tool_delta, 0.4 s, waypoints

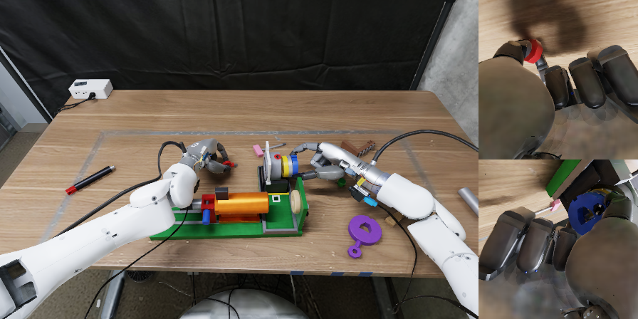R 143 566 474, -83 56 -1, 1 -1 -100, 56, tips -63 -134 229, -61 -202 229, -27 -140 130, -8 -146 121, 9 -152 116. L -45 627 542, 42 89 16, -33 -1 94, 4, tips -53 164 213, -54 176 214, -28 152 127, -8 158 118, 9 162 111. Camera 642, -1 74 67, 100 2 0

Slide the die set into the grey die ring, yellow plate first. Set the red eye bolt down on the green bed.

R500500500500500500492t500501500i500500500 L501500500499500500530t492487505i494515505m500500500r500500500
